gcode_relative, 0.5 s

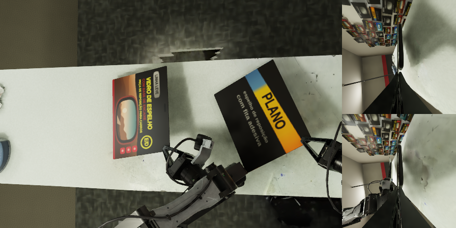R 284 -159 107, 45 84 -29, -14 -26 -96, 3. L 257 199 110, 59 75 -29, -18 -23 -96, 2. Camera 310 -209 1321, 3 31 -95, 1 -95 -31

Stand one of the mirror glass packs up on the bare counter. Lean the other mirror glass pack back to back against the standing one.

T1 G91 G1 X-1.5 Y0.3 Z1.2 A-0.2 B-0.3 C0.4 S0.0
T2 G91 G1 X-0.1 Y0.5 Z0.4 A0.1 B0.2 C0.1 S0.0
